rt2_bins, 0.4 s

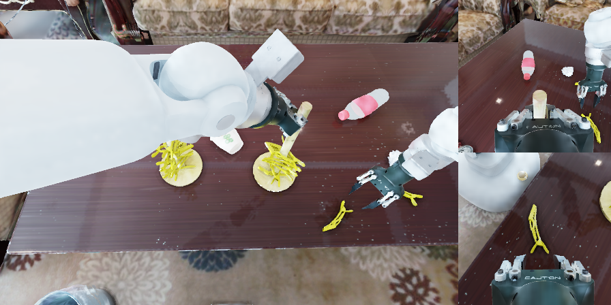R 480 -369 49, -18 28 -94, 84 54 0, 49. L 588 -157 298, 36 -62 -70, -87 -50 -1, 21. Camera 302 0 707, 45 -1 -89, -1 -100 1

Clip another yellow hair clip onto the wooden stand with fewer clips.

0 125 135 107 128 128 128 129 128 128 128 128 128 128 232
